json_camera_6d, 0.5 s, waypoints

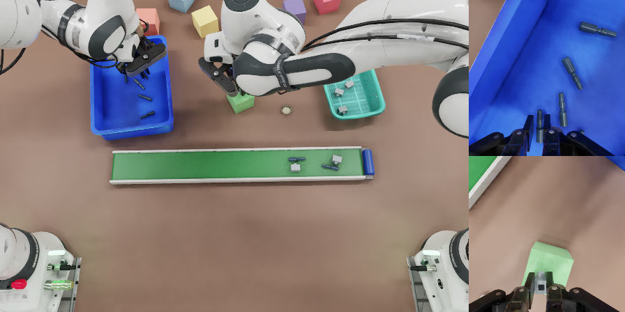R 21 -189 1074, 2 34 94, -69 -68 26, 15. L -276 -255 1164, 2 34 94, -77 60 -20, 13. Camera 1038, -2 -34 -94
{"right": {"position": [0.021, -0.189, 1.074], "rotation": [-0.726, 0.652, -0.221, -0.688, -0.678, 0.259], "gripper": 0.015}, "left": {"position": [-0.276, -0.255, 1.164], "rotation": [0.632, 0.725, -0.273, -0.774, 0.600, -0.201], "gripper": 0.013}}

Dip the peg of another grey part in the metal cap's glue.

{"right": {"position": [0.017, -0.193, 1.079], "rotation": [-0.724, 0.652, -0.224, -0.689, -0.678, 0.254], "gripper": 0.040}, "left": {"position": [-0.276, -0.256, 1.164], "rotation": [0.628, 0.729, -0.270, -0.778, 0.595, -0.203], "gripper": 0.014}}
